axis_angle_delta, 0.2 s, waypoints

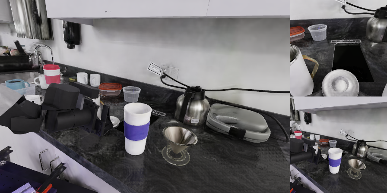R 357 -139 59, 97 1 -24, 0 -100 -4, 71. Camera 20 -492 348, 83 45 -34, 50 -86 8

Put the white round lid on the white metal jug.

position: -0.2 0.9 8.0; rotation: -0.55 -0.83 -0.08 4.4; gripper: 5.5
